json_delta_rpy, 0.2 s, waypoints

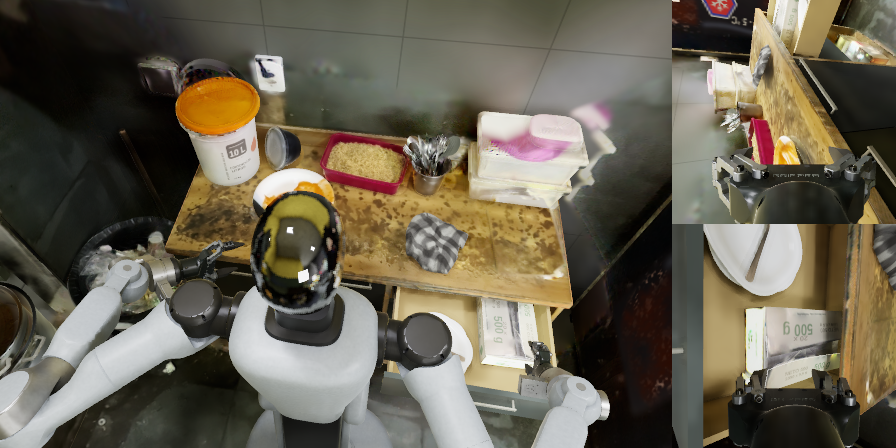R 172 -546 -5, 66 2 -75, 75 3 66, 60. L 270 252 130, 59 -71 -38, -24 29 -93, 99. Camera -360 -113 1205, 58 10 -81, 16 -99 0

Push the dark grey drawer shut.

{"right": {"position": {"x": -0.4, "y": 0.0, "z": -0.3}, "rotation": {"roll": 0.0, "pitch": 0.2, "yaw": -0.1}, "grip": 0.56}, "left": {"position": {"x": 0.0, "y": -0.1, "z": -0.1}, "grip": 0.98}}
